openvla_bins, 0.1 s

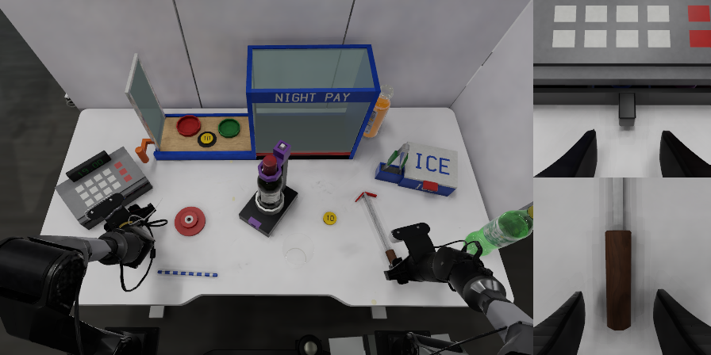R 324 211 796, -5 25 97, 97 -21 11, 46. L -365 99 861, -46 -19 87, 77 -57 28, 41. Camera 855, -1 -47 -88

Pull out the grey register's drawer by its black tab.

128 128 128 128 128 128 118 124 127 135 128 128 128 104
